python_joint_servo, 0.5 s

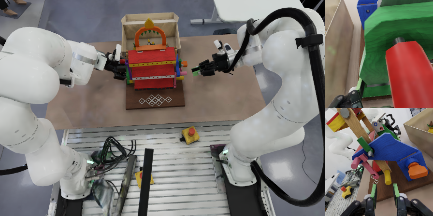R joints 3 6 -11 -143 72 94 -120, 394 -219 116, -10 96 -26, 88 -3 -47, 38. L joints -65 10 50 -137 -82 125 138, 459 118 58, 0 -77 -64, -100 1 -1, 59. Camera -193 -21 939, 43 -2 -90, -7 -100 -1
right.servo_j([0.053, 0.110, -0.198, -2.504, 1.255, 1.646, -2.100])
right.gripper.move(0.038)
left.servo_j([-1.134, 0.172, 0.864, -2.389, -1.427, 2.178, 2.417])
left.gripper.move(0.059)

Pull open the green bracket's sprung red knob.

right.servo_j([0.053, 0.207, -0.177, -2.503, 1.341, 1.612, -2.176])
right.gripper.move(0.037)
left.servo_j([-1.137, 0.171, 0.866, -2.390, -1.428, 2.178, 2.417])
